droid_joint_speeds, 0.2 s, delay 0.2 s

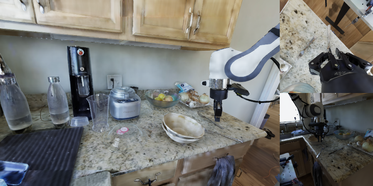R joints -27 2 39 -145 -9 138 -18, 413 76 104, -12 -14 -98, -61 79 -4, 26. Camera 89 679 398, 87 -39 -31, -39 -92 5

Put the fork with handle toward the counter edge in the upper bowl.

[-0.04, 0.03, -0.04, 0.02, 0.03, -0.03, -0.12, 0.71]
